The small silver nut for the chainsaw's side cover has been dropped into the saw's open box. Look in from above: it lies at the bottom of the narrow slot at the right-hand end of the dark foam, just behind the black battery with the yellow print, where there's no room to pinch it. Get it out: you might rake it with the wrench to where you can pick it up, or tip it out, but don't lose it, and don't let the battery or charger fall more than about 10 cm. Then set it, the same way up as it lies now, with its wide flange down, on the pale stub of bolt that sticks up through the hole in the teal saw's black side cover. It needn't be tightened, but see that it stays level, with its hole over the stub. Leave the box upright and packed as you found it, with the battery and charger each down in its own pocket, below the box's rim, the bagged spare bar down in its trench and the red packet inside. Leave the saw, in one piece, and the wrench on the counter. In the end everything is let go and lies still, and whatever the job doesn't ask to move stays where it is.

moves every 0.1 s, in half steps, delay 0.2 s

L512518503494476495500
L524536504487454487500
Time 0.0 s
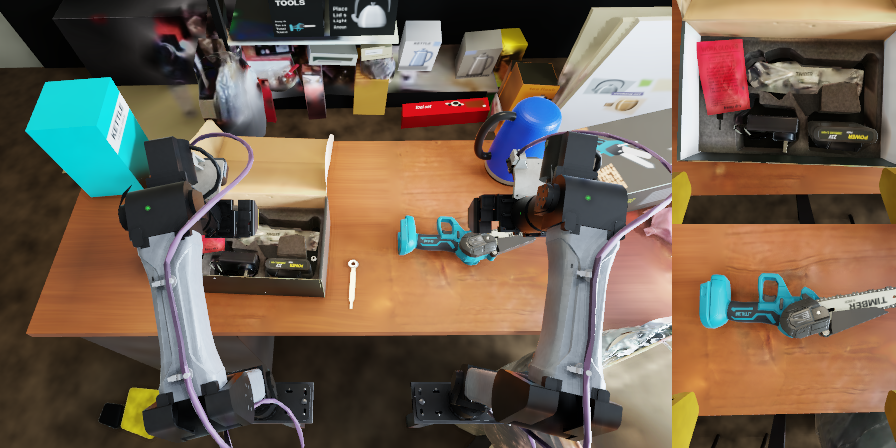C560 R571656344499589545600501499093 L443653343500588548600500500093

L543562507478422478495
L547576510472394472495
L547586510467376471494
L545588506465364471494
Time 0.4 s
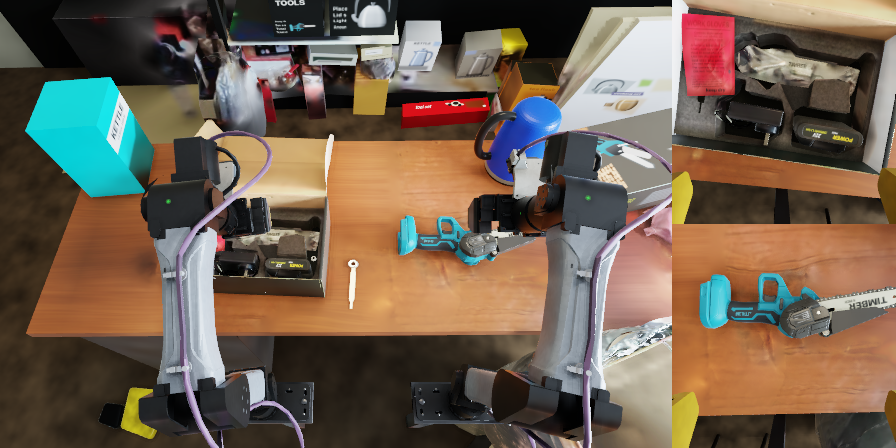C560 R571656344499589545600501499093 L449659344497591541598495518090

L544590494464360471494
L547588488462358471494
L549588486462360471494
L553590484459362469494
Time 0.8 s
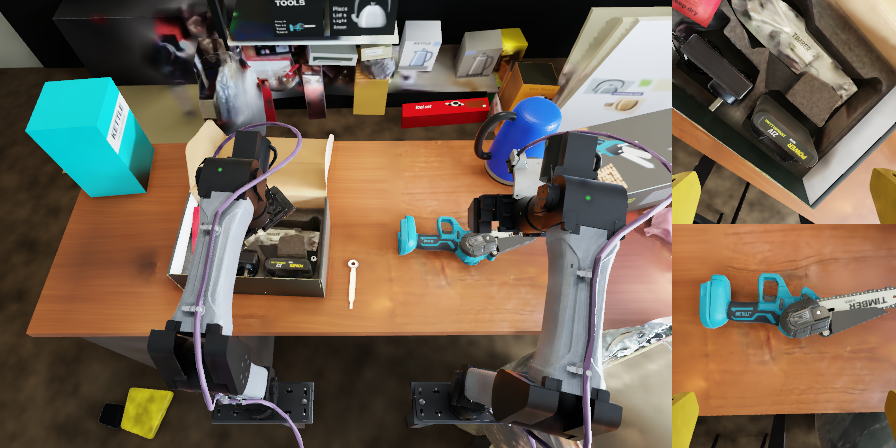C560 R571656344499589545600501499093 L458673349493597522570489570082

L544598476452394480494
L536604475447426490494
L526590476452458496494
L520574472458476499494
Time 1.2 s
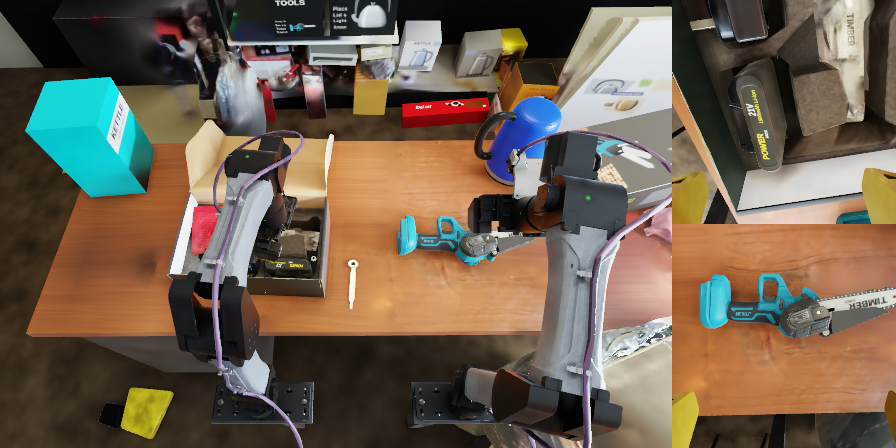C560 R571656344499589545600501499093 L463687350497600502519499598074

L514538473472486498494
L512516473480492500494
L510506473484494499500
L510504473486496499500
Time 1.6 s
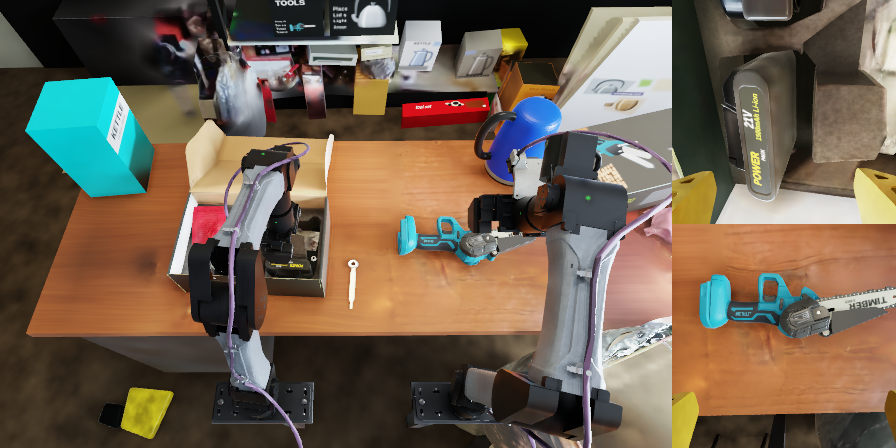C560 R571656344499589545600501499093 L465698350497599486507514599066

L508504473486496497500
L508504473486496497500
L506504473486496499500
L504502476486498499500
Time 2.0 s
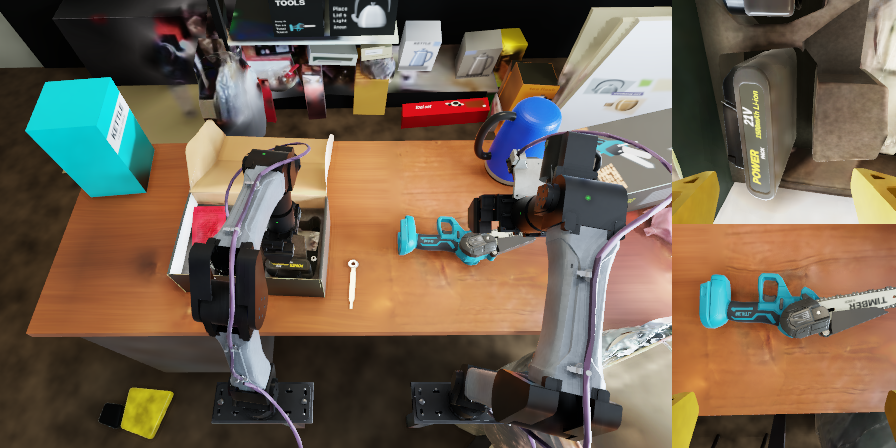C560 R571656344499589545600501499093 L465698350498599486505514599064

L502502480488500501500
L501500486492500501500
L500498494
hold
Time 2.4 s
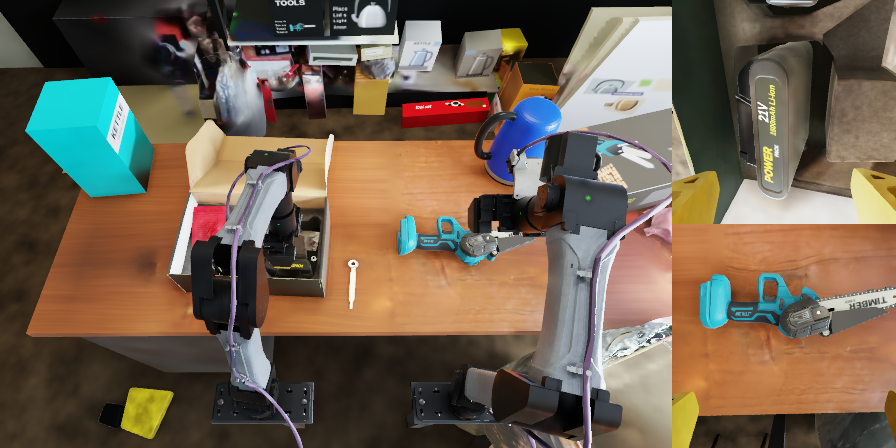C560 R571656344499589545600501499093 L466699347498598481504519598064

hold
hold
hold
hold
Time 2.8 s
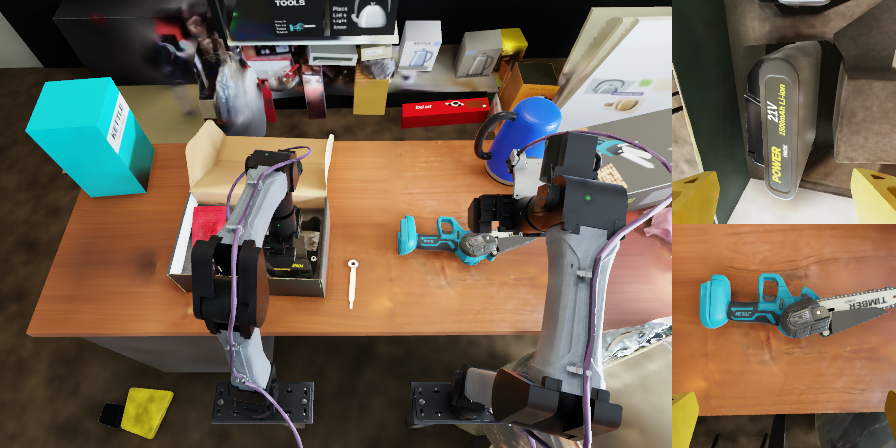C560 R571656344499589545600501499093 L466699346498598479504521598064

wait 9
L502518494494500500493
L505534486486500499493
L507542481484500499495
L506548477482500499493
L504544480484500499493
L505540486486500499500
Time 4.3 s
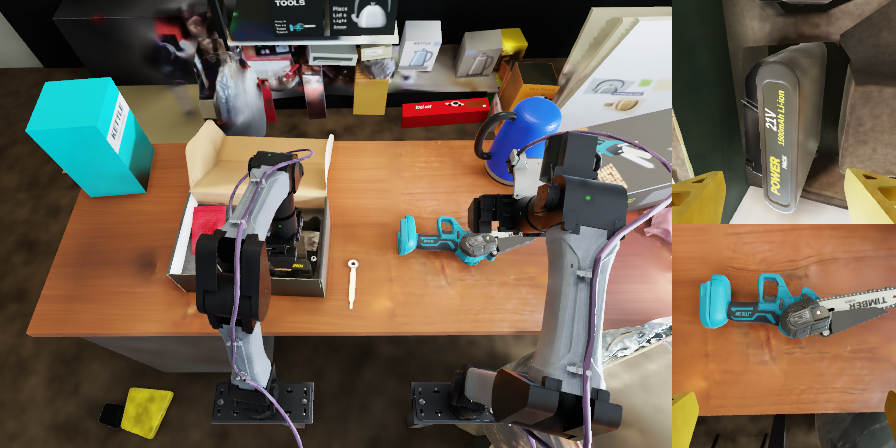C560 R571656344499589545600501499093 L466703345498597474504526596056

L503534488488500499500
L503532488490500499500
L503530488492500499500
L503530488492500499500
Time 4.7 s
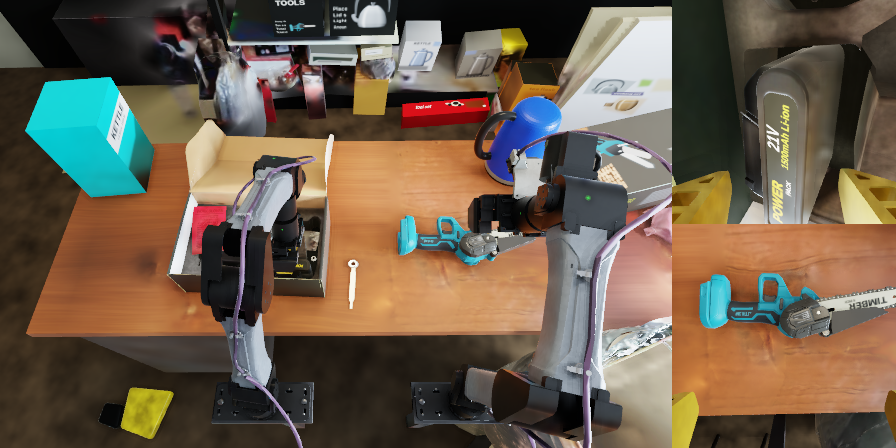C560 R571656344499589545600501499093 L466707344497594467504533594051

L503526490494500498500
L503526492
L503524492496500498500
L503522492
